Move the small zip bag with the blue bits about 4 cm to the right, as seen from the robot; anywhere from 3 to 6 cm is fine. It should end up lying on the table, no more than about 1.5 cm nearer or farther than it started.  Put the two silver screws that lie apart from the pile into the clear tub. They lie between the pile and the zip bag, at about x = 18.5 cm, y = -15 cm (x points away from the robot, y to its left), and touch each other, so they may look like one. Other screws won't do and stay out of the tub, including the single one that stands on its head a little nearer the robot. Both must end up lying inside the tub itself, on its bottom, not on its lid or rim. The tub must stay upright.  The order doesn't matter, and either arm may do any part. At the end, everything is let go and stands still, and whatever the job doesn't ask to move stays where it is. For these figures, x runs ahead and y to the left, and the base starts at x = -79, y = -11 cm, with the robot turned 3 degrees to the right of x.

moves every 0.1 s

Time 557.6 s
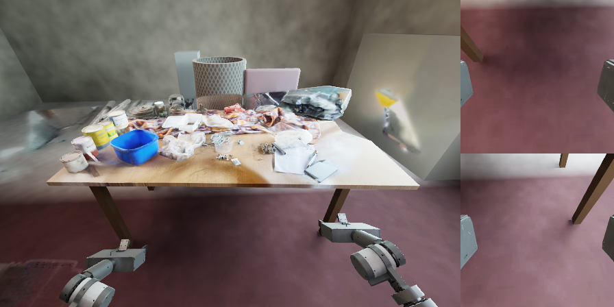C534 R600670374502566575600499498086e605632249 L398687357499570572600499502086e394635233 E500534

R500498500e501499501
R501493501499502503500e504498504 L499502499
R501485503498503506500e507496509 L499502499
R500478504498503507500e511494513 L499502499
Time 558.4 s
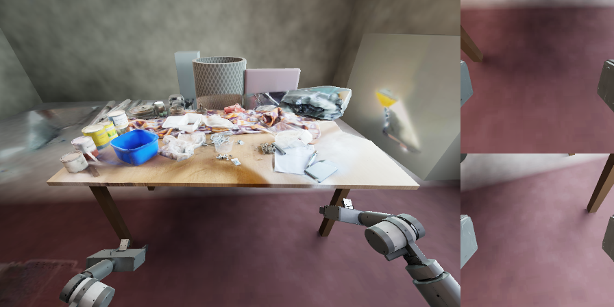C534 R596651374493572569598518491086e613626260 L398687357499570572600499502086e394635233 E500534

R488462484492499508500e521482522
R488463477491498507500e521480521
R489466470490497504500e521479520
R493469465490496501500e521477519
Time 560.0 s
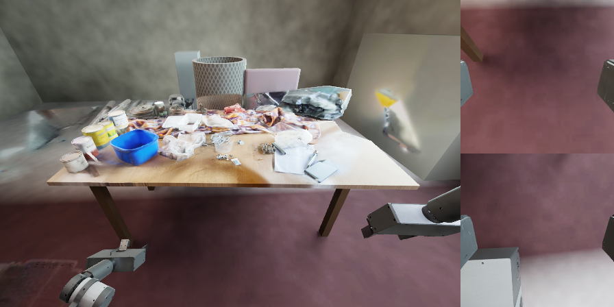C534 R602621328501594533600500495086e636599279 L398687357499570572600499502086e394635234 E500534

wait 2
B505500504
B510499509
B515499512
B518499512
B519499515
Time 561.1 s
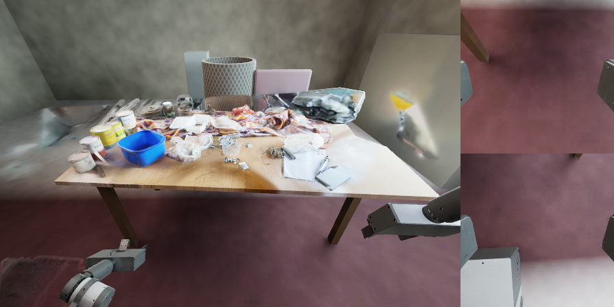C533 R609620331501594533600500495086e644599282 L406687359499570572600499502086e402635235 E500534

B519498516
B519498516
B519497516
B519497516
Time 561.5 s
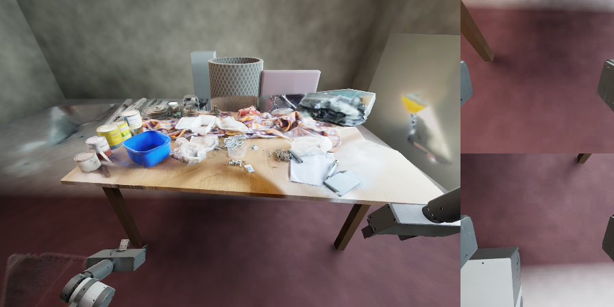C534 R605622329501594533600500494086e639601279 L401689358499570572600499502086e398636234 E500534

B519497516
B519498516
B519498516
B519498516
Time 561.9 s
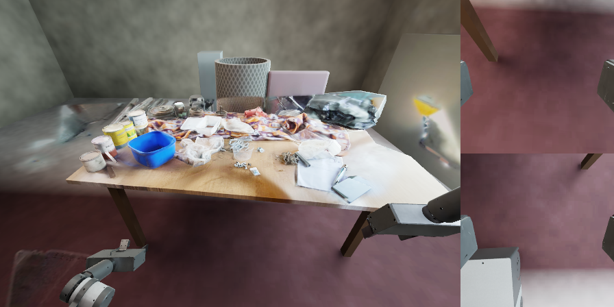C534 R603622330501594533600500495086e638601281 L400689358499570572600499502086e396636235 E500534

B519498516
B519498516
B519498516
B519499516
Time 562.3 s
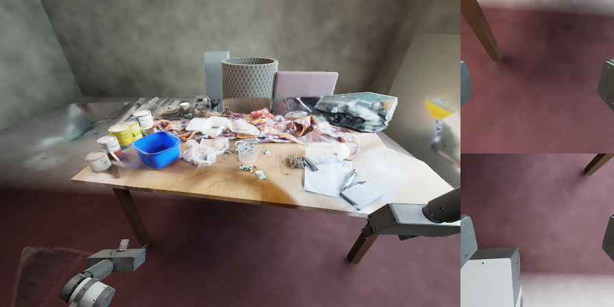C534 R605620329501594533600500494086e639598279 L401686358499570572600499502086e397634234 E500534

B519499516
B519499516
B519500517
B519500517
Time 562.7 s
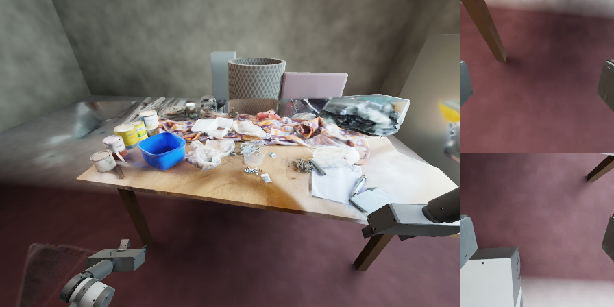C534 R604620329501594533600500495086e639598280 L401686357499570572600499502086e397634234 E500534

B519500516
B520500516
B520500516
B520500516
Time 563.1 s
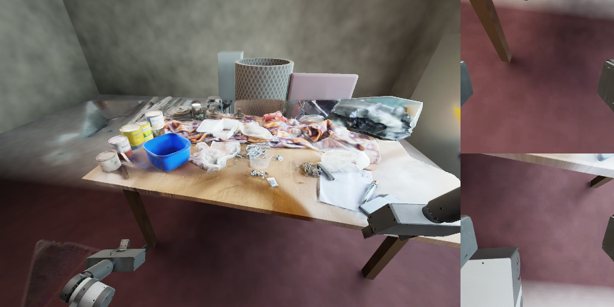C533 R603622327502594533600500494086e637600277 L400688358500570572600499501086e395636234 E500534

B519500516
B519500516
B519500516
B519500516
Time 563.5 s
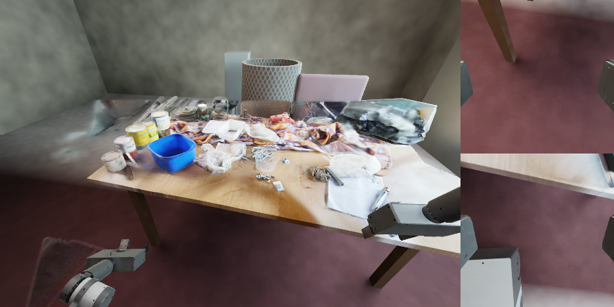C533 R603621330501594533600500495086e638600280 L400688357499570572600499502086e396636234 E500534

B520500516
B520500516
B520500516
B519500516
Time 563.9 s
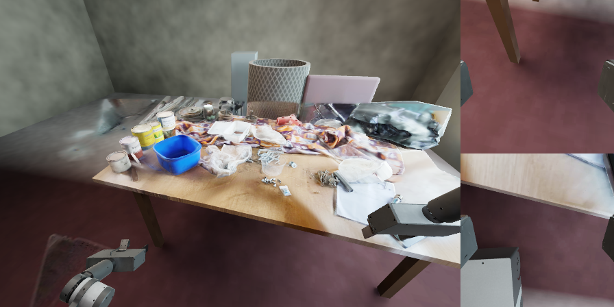C533 R603620330501594533600500494086e637599280 L400687359499570572600499502086e396635235 E500534

B519500516
B519500516
B519500516
B520500516
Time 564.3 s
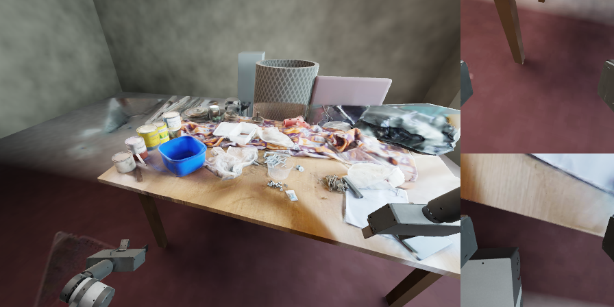C534 R604620331501594533600500494086e638599282 L401687360499570572600499502086e397635237 E500534

B520500516
B520500517
B519499516
B519499516
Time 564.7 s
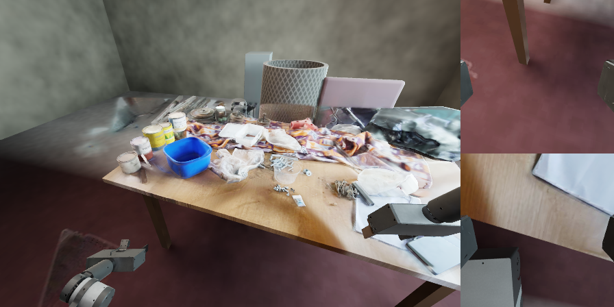C533 R602621328502594533600500493086e636599278 L399687359500570572600499501086e394635235 E500534

B519499516
B519500516
B520500517
B520500516
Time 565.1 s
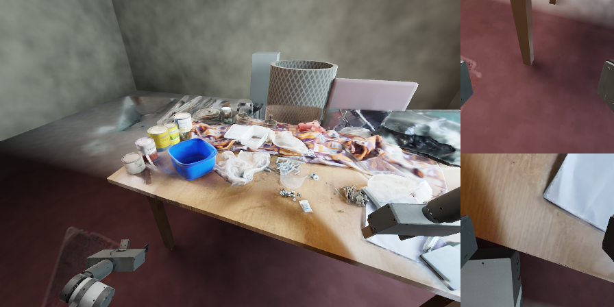C534 R603618330501594533600500495086e637596280 L399685358499570572600499502086e396632234 E500534

B520500516
B520500516
B519500516
B519500517
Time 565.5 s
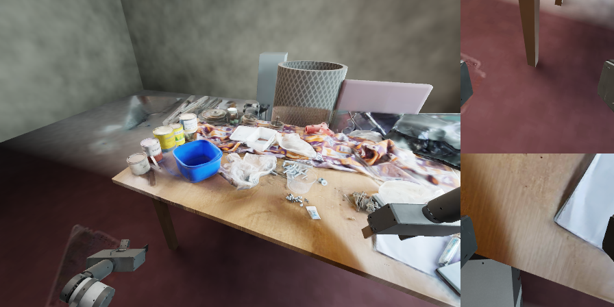C533 R605622329501594533600500495086e639601279 L401689357499570572600499502086e398636234 E500534

B519500517
B519500516
B520499516
B520499516
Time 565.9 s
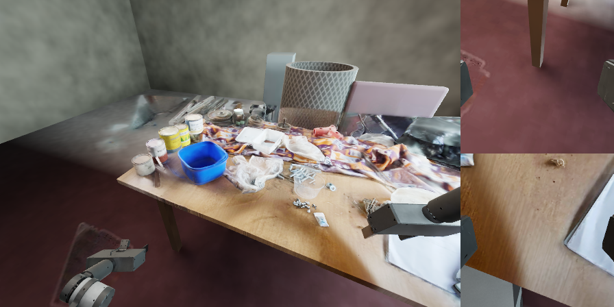C533 R604619331501594533600500495086e639598281 L400686358498570572600499503086e398633234 E500534

B520499516
B520500516
B520500516
B519500516
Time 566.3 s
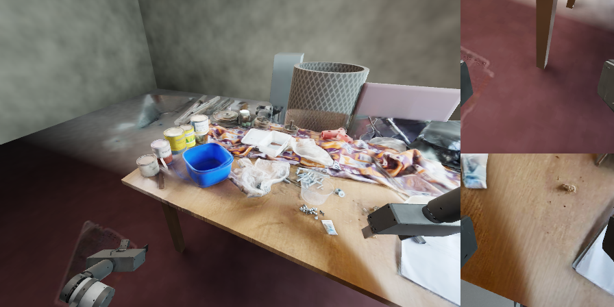C534 R605624329501594533600500495086e639602279 L401690357499570572600499502086e398638233 E500534

B519500516
B519499516
B520499516
B520499516
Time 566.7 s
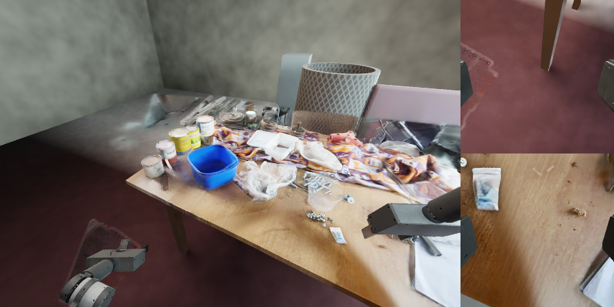C534 R606622329501594533600500494086e640600280 L402688358499570572600499502086e398636234 E500534

B520500517
B520500516
B520500516
B519500516
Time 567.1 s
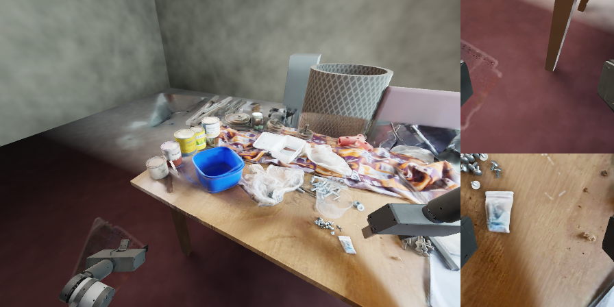C534 R607625328502594533600500494086e641604278 L404692358500570572600499501086e399639234 E500534

B519499516
B519499517
B520499517
B515500512
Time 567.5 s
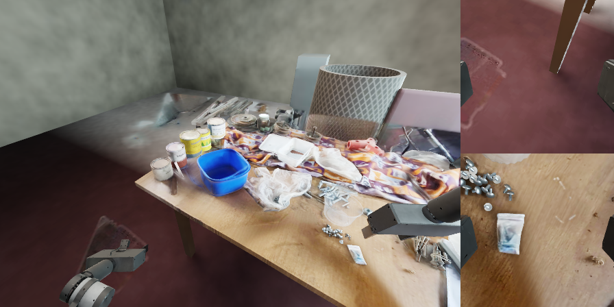C534 R605620327501594533600500494086e639599277 L401687356499570572600499502086e397635233 E500534

B510500507
B505500504
hold
hold
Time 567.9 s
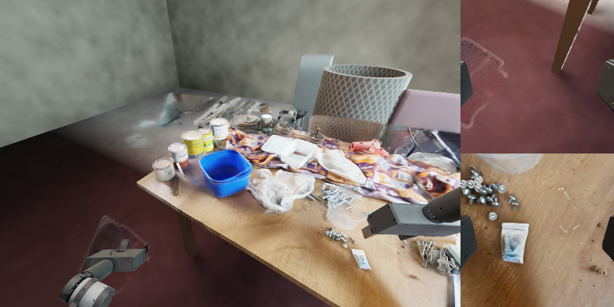C534 R605620326502594533600500494086e639599277 L402687356499570572600499501086e397635232 E500534

hold
R497504499498501501500e500498501
R489515496492506502500e500495504
R482526492487512503500e499490507
R481530489485515503500e499489508
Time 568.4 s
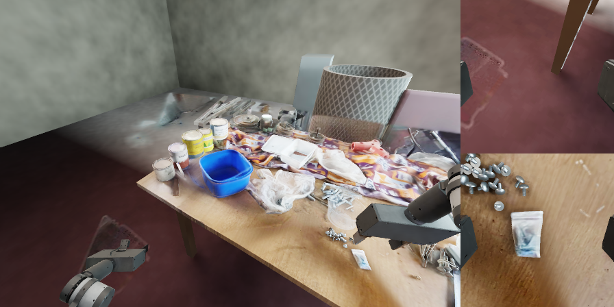C534 R600628324501598520598503480086e639596278 L402687356499570572600499501086e397635232 E500534

R486527488485514502500e499490507
R492518491490510500500e499493505
R497507497497504500500e500497502
hold
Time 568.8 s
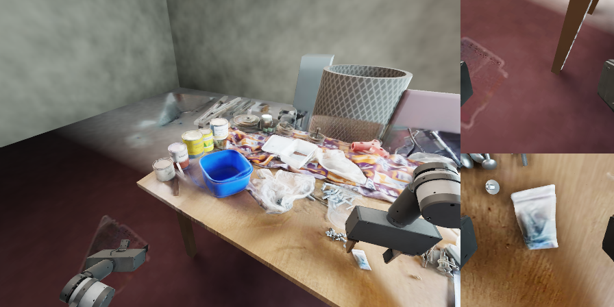C534 R597635321502600508595500468086e639594280 L402687356499570572600499501086e397635232 E500534

hold
hold
hold
R501504501498500500460
R501508503496500501460
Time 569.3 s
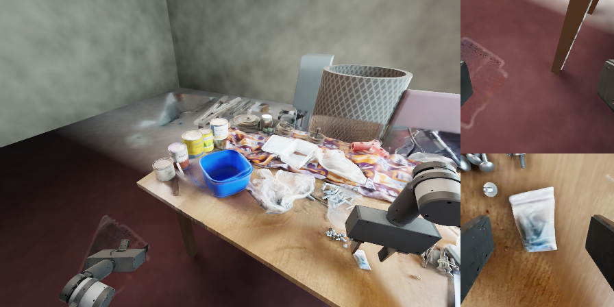C534 R597636321502600506595500468056e639594280 L402687356499570572600499501086e397635232 E500534

R500511503496500501484
R500513502497500501500e493511498
R500508501e492511498
R500506499
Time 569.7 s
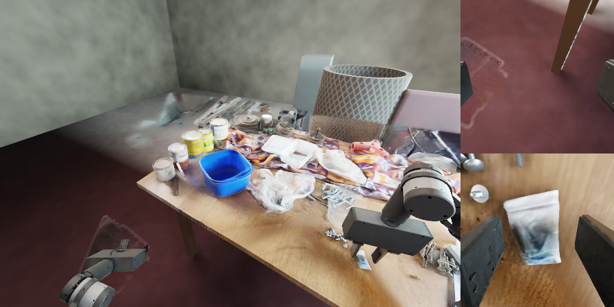C534 R597640322500600502595500468047e637597279 L402687356499570572600499501086e397635232 E500534

R500508499
R502505499
R505501498
R508500496
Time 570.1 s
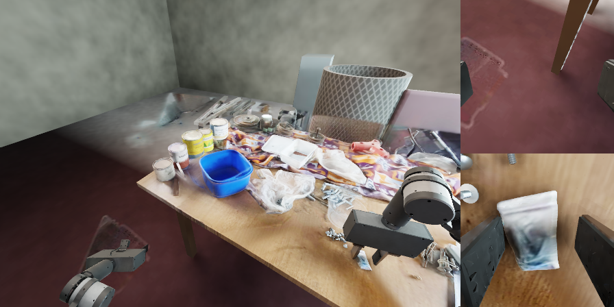C534 R598642321500600502595500469047e638598278 L402687356499570572600499501086e397635232 E500534

R511500494e503506493
R508500496e499507495
R508501496
R510500494
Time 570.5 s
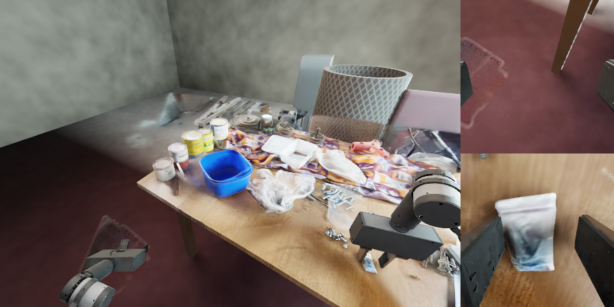C534 R602642319500600502595501469047e639600275 L402687356499570572600499501086e397635232 E500534

R510500494
R509500495
R509500495
R508500496
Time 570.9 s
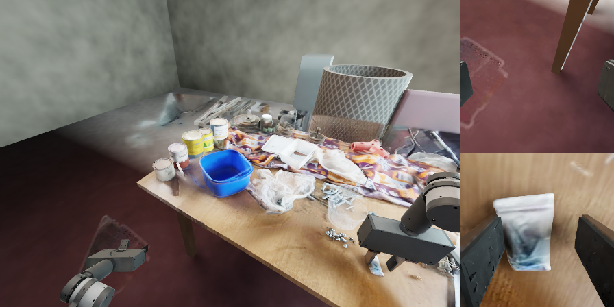C534 R606642317500600502595500468047e642600272 L402687356499570572600499501086e397635232 E500534

R507500497
R506500496
R503497498
R499493500
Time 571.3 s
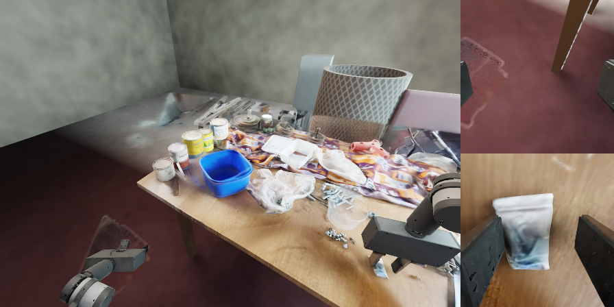C534 R608641316500600502595500469047e643600271 L402687356499570572600499501086e397635232 E500534

R498489501
R498487502
R499492501e494500506
R499494501499500500473e495500505
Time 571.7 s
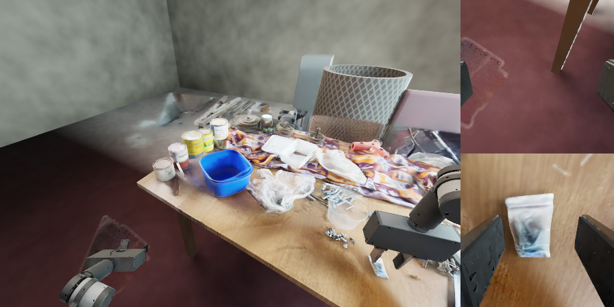C534 R607637316500600502595500468038e642599274 L402687356499570572600499501086e397635232 E500534

R498491501499500500473
R498494501500500500492
hold
hold
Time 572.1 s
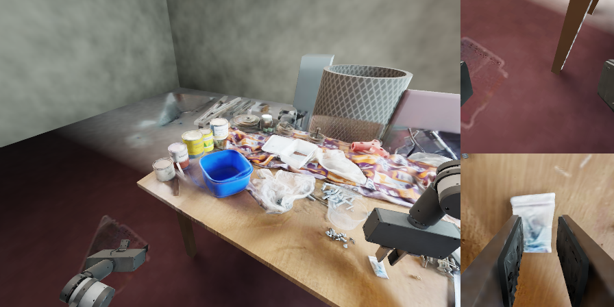C534 R607635317500600501595500469021e641598276 L402687356499570572600499501086e397635232 E500534

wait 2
R499500501500499500500e500500500
R497500505500495500500e498499502
R495501510501490501500e496499504
R492503515501486501500e495498506
R490503518501483501500e493497509
